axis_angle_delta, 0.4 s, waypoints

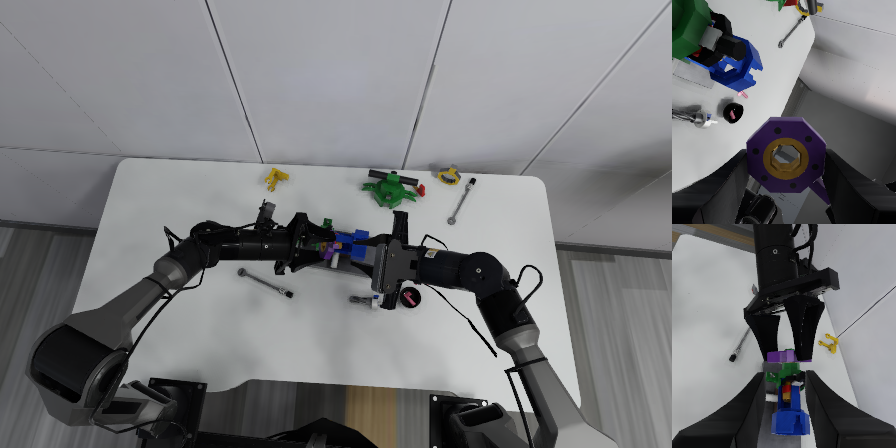R 275 -73 295, 29 78 -55, 93 -9 36, 30. L 310 -3 225, 17 -89 -43, 39 -34 86, 58. Camera 58 -45 958, 38 3 -92, 5 -100 -1

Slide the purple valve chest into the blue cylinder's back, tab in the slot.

right position: 1.6 2.6 -2.4; rotation: 0.99 -0.13 0.02 2.4; gripper: 2.1
left position: -0.1 -0.1 0.3; rotation: -0.68 -0.54 -0.50 0.7; gripper: 1.8
